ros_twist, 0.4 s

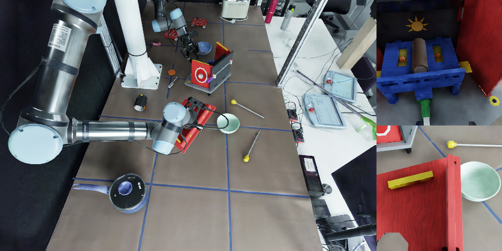R 410 -540 186, 28 43 -86, 85 -53 1, 9. L 371 35 143, 44 -45 -78, -71 -71 1, 57. Camera 404 -1125 1024, -3 57 -82, 100 7 1

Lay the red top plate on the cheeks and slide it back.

right_twist: {linear: {x: 0.001, y: 0.051, z: 0.033}, angular: {x: 0.18, y: 0.00, z: -0.01}}
right_gripper: {position: 0.000}
left_twist: {linear: {x: 0.000, y: -0.038, z: 0.042}, angular: {x: -0.10, y: -0.07, z: -0.16}}
left_gripper: {position: 0.064}
